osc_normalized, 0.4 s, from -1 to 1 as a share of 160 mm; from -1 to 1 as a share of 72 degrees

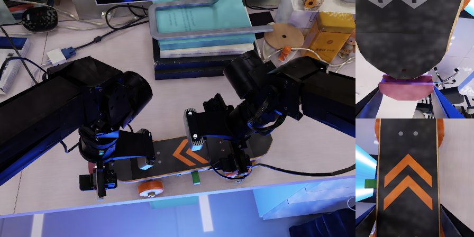R 298 -71 73, -3 50 -87, 100 9 1, 80. L 277 159 93, -1 30 -95, -100 -8 -2, 62. Camera 77 17 605, 49 -5 -87, -11 -99 0

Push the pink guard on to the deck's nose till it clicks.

[0.000, 0.000, 0.000, 0.000, 0.000, 0.000, 0.10, 0.010, -0.039, 0.007, -0.024, 0.000, -0.006, 0.54]
